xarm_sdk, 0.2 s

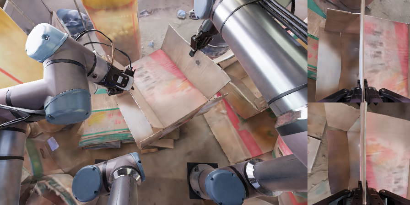R 537 -159 514, -14 34 -93, -52 77 37, 4. L 355 111 498, 23 -37 -90, 51 -74 43, 5. Camera 82 0 945, 42 3 -91, 3 -100 -1
right.set_servo_cartesian([537.4, -158.9, 513.9, 158.5, 3.8, -147.6])
right.set_gripper_position(42)
left.set_servo_cartesian([354.7, 111.4, 498.4, 154.5, 1.2, 34.0])
left.set_gripper_position(51)

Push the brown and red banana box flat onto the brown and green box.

right.set_servo_cartesian([552.6, -142.6, 514.9, 159.1, 3.8, -142.7])
right.set_gripper_position(1)
left.set_servo_cartesian([351.5, 108.2, 500.7, 156.6, 1.2, 38.6])
left.set_gripper_position(0)
